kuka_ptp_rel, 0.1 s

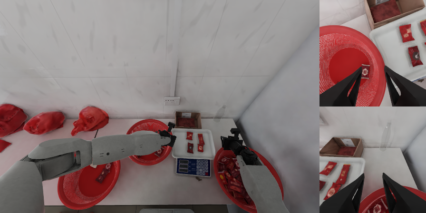R joints 17 -18 -6 102 -17 -31 2, 528 -367 182, 82 0 -57, 0 -100 0, 45. L joints 52 35 -93 -95 98 27 -47, 531 6 156, 42 -18 -89, -41 -91 0, 55. Torso joints -113. Base. Camera 159 61 912, 66 0 -75, 0 -100 0

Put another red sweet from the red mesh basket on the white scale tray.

R: GRIP(45.5)
L: PTP_REL {A1 -0.52, A2 1.62, A3 -0.65, A4 -0.31, A5 -1.15, A6 0.19, A7 1.97}
L: GRIP(55.8)
